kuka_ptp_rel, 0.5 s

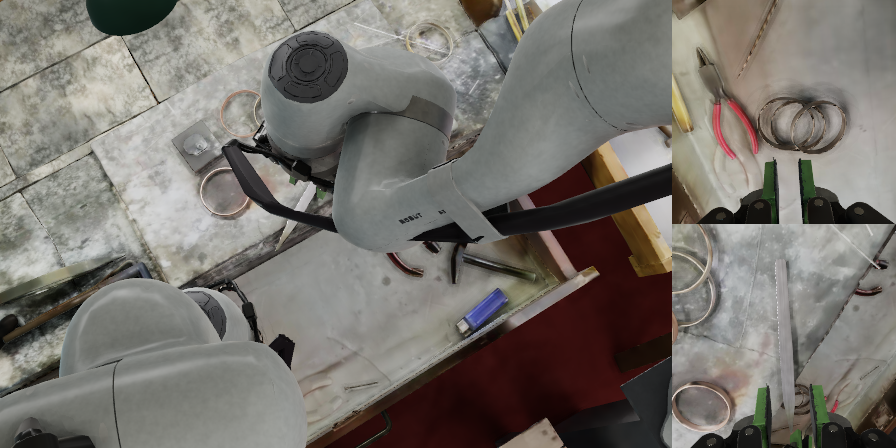R joints -4 25 36 -126 -23 145 109, 465 -5 69, 0 2 -100, -86 -50 -1, 30. L joints -15 34 -1 -153 10 187 -104, 344 178 -96, -2 -2 -100, 98 -20 -1, 17. Camera 157 136 1275, 20 -11 -97, -49 -87 0

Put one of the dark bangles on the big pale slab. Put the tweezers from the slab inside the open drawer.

R: PTP_REL {A1 -0.17, A2 -0.01, A3 0.15, A4 0.01, A5 -0.08, A6 -0.08, A7 0.02}
R: GRIP(29.7)
L: PTP_REL {A1 -2.45, A2 2.64, A3 0.90, A4 1.11, A5 -1.08, A6 1.55, A7 -0.74}
